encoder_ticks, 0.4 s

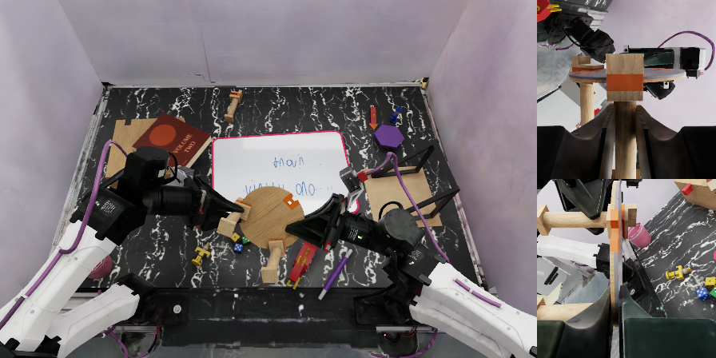R joints 47 33 17 22 -25 47, 118 -41 261, 32 94 8, 70 -18 -69, 5. L joints -30 50 54 -44 39 -94, 133 73 288, 19 -85 -50, 62 -29 73, 19. Camera -168 12 930, 51 -1 -86, 0 -100 1
2582,2420,2242,2295,1768,2578,5,1709,2618,2659,1547,2496,975,19

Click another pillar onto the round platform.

2586,2419,2242,2290,1779,2575,0,1706,2614,2657,1548,2491,969,31
